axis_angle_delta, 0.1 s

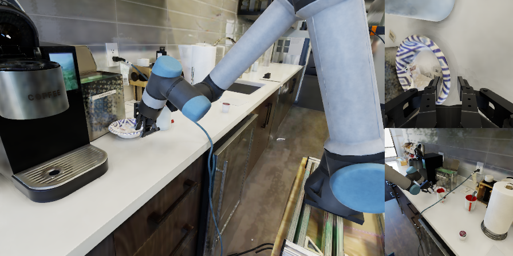R 628 130 48, 51 -12 -85, -83 18 -52, 28. Camera 124 636 378, 45 -79 -41, -85 -52 6

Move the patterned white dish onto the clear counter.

position: 0.6 -0.2 -0.5; rotation: 0.46 -0.87 -0.17 0.3; gripper: 2.8
